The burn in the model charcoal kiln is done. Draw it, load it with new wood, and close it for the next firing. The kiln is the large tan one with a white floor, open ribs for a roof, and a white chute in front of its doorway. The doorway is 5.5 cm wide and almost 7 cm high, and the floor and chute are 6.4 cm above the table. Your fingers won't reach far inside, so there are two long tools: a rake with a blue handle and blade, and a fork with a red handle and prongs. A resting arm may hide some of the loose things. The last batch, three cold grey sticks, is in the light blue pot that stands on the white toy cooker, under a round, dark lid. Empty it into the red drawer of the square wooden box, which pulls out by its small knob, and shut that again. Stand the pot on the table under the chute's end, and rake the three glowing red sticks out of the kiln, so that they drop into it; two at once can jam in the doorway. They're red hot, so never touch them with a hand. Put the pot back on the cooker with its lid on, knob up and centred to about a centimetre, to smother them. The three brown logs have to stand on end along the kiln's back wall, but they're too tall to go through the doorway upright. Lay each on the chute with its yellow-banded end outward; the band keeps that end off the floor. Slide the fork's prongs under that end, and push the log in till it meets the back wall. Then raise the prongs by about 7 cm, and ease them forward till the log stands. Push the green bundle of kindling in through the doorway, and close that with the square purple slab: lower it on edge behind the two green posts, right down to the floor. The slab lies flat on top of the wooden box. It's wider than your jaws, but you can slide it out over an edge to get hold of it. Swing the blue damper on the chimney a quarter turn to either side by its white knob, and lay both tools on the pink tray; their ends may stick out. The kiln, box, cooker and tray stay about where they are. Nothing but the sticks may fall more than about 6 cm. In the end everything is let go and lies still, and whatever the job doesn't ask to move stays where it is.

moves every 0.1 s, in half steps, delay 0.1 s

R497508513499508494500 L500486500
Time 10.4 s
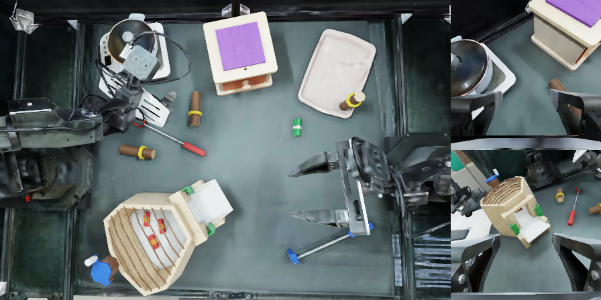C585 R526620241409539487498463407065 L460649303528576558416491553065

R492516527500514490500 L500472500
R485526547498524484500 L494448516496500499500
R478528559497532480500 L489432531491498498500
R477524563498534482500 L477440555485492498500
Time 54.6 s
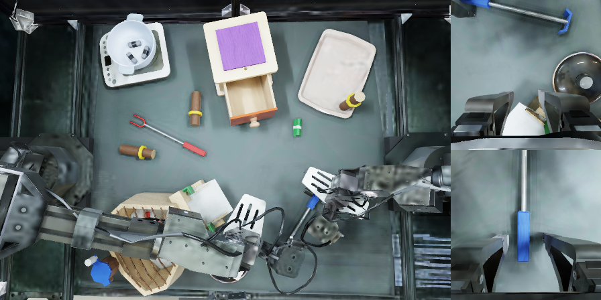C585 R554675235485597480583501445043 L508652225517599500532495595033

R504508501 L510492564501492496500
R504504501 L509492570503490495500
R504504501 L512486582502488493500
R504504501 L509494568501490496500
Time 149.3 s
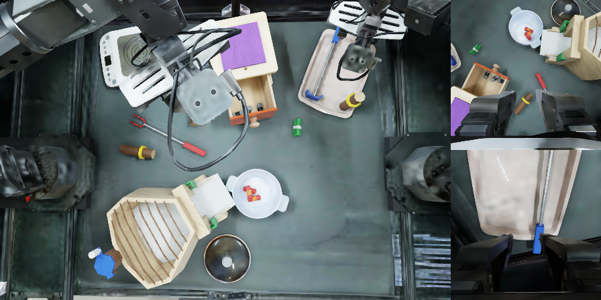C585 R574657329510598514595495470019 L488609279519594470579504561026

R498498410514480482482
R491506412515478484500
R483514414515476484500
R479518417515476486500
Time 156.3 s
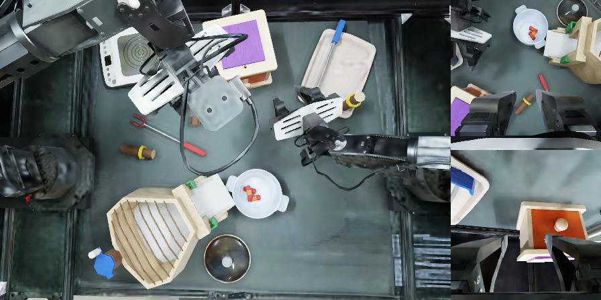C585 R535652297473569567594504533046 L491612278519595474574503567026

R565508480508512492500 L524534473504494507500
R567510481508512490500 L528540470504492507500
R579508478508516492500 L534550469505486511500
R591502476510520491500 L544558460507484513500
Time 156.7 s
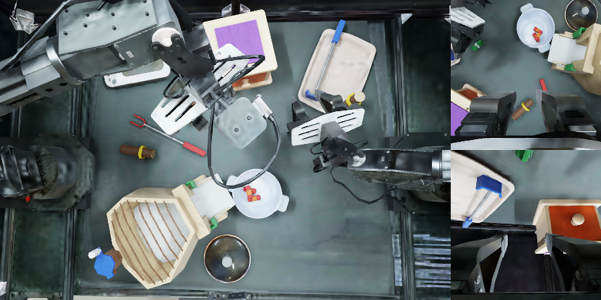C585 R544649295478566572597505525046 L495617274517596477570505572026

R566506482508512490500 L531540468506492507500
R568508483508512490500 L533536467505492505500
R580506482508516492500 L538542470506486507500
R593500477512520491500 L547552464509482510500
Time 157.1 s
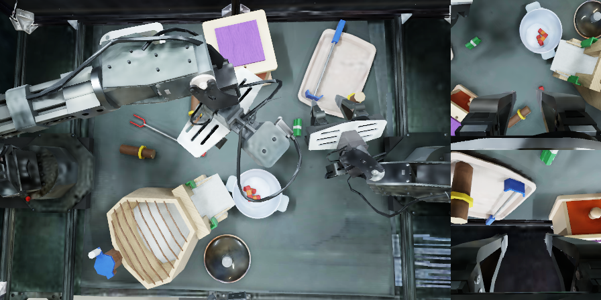C585 R556646291486563577599506514046 L501626269512598482561507579026

R568506483510512489500 L536534469508490506500
R565506486509510487500 L536536464507490504500
R571504487510514489500 L543540465508486506500
R577500485510516489500 L548548461508484508500
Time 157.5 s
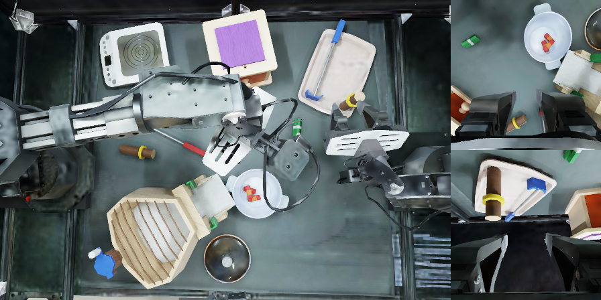C585 R565644288492560579600506506046 L506633264509599486554507584026

R559512496508510490500 L549550455508486508500
R543524508507506488500 L549550457508484508500
R530530513507504488500 L546548460508484508500
R524526513507502486500 L530528472507492504500
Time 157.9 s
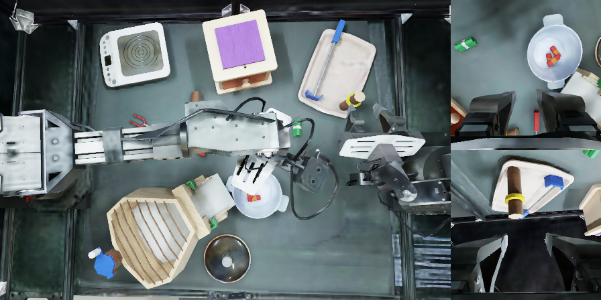C585 R572644287496558581600507499046 L514642258504600491543506590026

R519522510505500486500 L525522475505494503500
R516518508505500486500 L524520480505492503500
R516516506505500486500 L524522480505492503500
R516516506505500486500 L519518479505496503500
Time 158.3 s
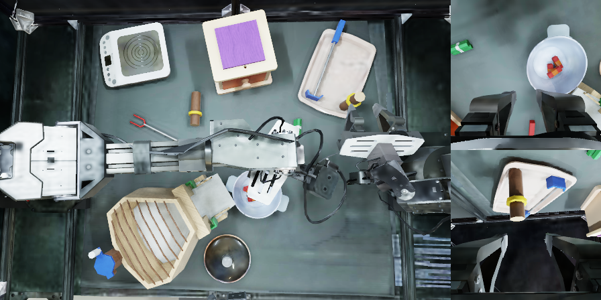C585 R573645287497558581600507499046 L518648255501600494537505593026

R516516506505500488500 L518512479504498501500
R516516506505500488500 L513506485
R516516506505500486500 L510504489
R516516506505500486500 L508506492501500498500
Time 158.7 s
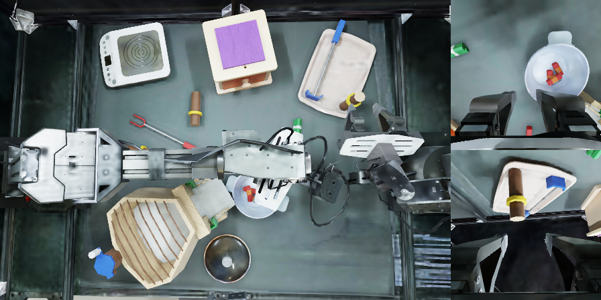C585 R573645288497558581600508499046 L520651253499600495535505594026

R516516506505498486500 L508508492
R516516506505500486500 L506510490
R516516506505500486500 L506510490
R516516504505498486500 L504506491
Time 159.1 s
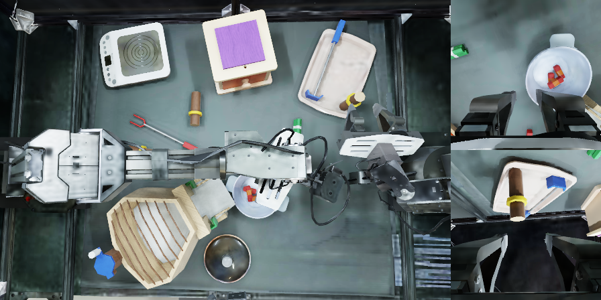C585 R573645288497558581600507499046 L521653253500600495534505594026

R516516506505500486500 L500504490
R516516506505500486500 L500500490
R516516506505500486500 L498500490
R516514504505498486500 L498500492
R516514506505500486500 L500498492
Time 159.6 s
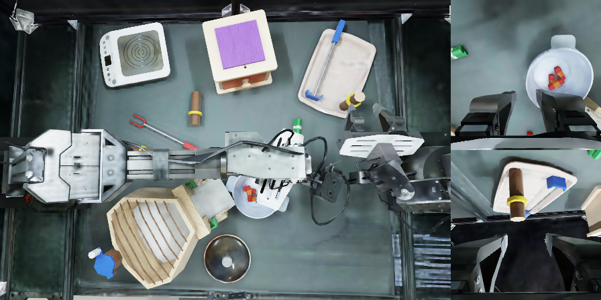C585 R573645288497558581600507499046 L521654253500600495534504594026

R516516506505500486500 L500498492
R516514506505500488500 L500498492
R516514506505500488500 L500498492
R516516506505500486500 L500498492
R516514506505500486500 L500498492
R516514504505498486500 L501498494
R516514506505500486500 L499498496
R516516506505500486500
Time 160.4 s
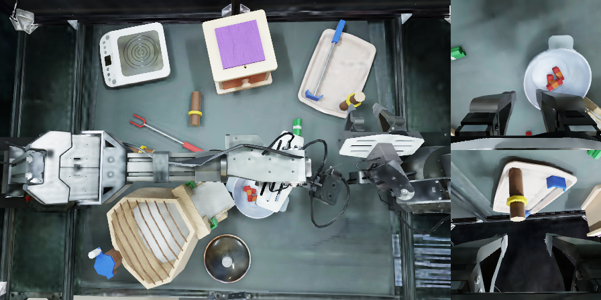C585 R573645288497558581600507499046 L521654252500600496535504594026

R516514506505500488500
R516514506505500488500
R516516506505500486500
R516516506505500486500 L500496500
R516516504505498486500
R516516506505500486500
R516516506505500486500
R516516506505500486500
R516514504505498486500
R516516504505498486500
R516516506505500486500
R516516506505500486500
R516516506505500486500
R516514506503500487500
R516514506503500487500
R516514504505500488500
R514514505505498488500
R514514505505498486500
R514514505505498486500
R516514504505498486500
R516514504505500488500
R514514505505500488500
R516514504505498486500
R516516504505498486500
R516516504505498486500 L498526500501500504500
R514514505505498486500 L498552499501498506500
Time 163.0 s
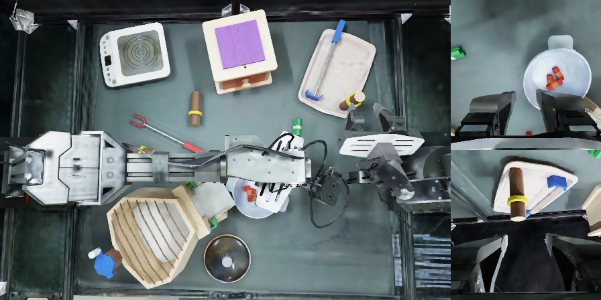C585 R573645288497558581600507498046 L521654252500600496535504594026

R514514505503498487500 L500568500
R514514505503498489500 L498580499501500506500
R514514505505498488500 L498576500
R514516505505498486500 L498570500
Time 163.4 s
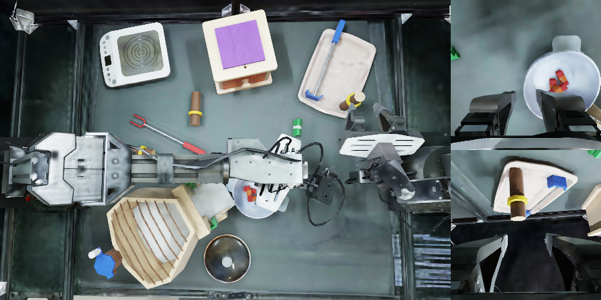C585 R573645288497558581600508498046 L522661251499600497535503594026

R516516504505500486500 L498552500
R516516504505500486500 L496536501
R526532514505498480500 L496528501
R537548524508498473500 L496524501
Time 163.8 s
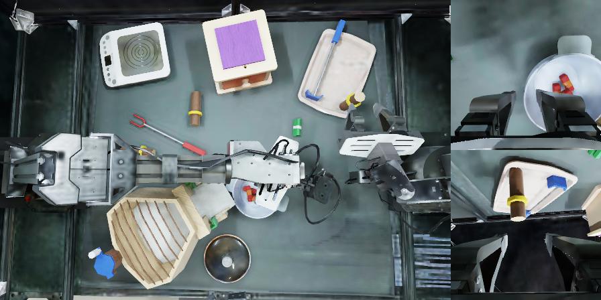C585 R573645288497558582600507499046 L522666251499600497535503594026

R536556530508498475500 L496522501499502504474
R529554532506500482500 L496522501499502504474
R524552531504500484500 L509514512500500502487
R524550529502498485500 L524504523
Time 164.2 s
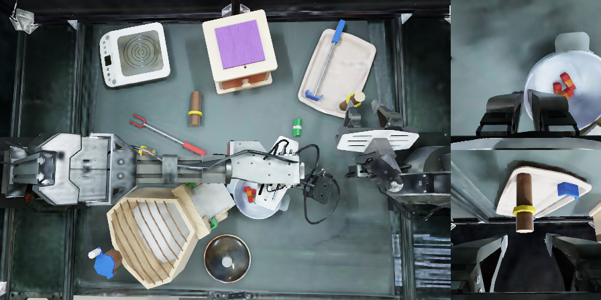C585 R575652292500557582600502499046 L522666251499600497535503594003

R525546527502498485500 L525482525
R525544525502498485500 L516462523500502500500
R525532517502498485500 L504444526500510498498
R523524509502498485500 L498436527500516498498
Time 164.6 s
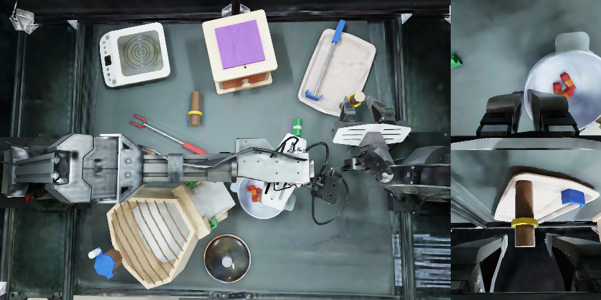C585 R576657296499557582600502499046 L524660253498600497538504592003

R524518504503500487500 L497420528501520496498
R523518502503500487500 L499430523501514494498
R523516502502500485500 L482446537501516496498
R523516502502500485500 L462460555500522498498
